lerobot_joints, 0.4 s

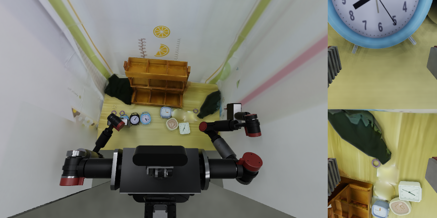R joints 145 -106 -55 -134 -62 142 12, 312 -413 302, 30 -2 -95, -95 0 -30, 70. L joints -87 -86 129 -122 -1 116 -39, 285 298 60, 2 -1 -100, 0 -100 1, 70. Camera 28 -3 1267, 32 -1 -95, 0 -100 1
{"right_j1.pos": 145.3, "right_j2.pos": -105.7, "right_j3.pos": -55.2, "right_j4.pos": -134.0, "right_j5.pos": -62.1, "right_j6.pos": 142.2, "right_j7.pos": 12.2, "right_grip.pos": 100, "left_j1.pos": -86.7, "left_j2.pos": -86.0, "left_j3.pos": 128.7, "left_j4.pos": -122.5, "left_j5.pos": -0.7, "left_j6.pos": 115.9, "left_j7.pos": -39.1, "left_grip.pos": 100}

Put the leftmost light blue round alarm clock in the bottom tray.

{"right_j1.pos": 145.3, "right_j2.pos": -105.7, "right_j3.pos": -55.2, "right_j4.pos": -134.0, "right_j5.pos": -62.1, "right_j6.pos": 142.2, "right_j7.pos": 12.2, "right_grip.pos": 100, "left_j1.pos": -79.8, "left_j2.pos": -82.3, "left_j3.pos": 131.8, "left_j4.pos": -125.0, "left_j5.pos": 5.2, "left_j6.pos": 107.1, "left_j7.pos": -38.6, "left_grip.pos": 100}
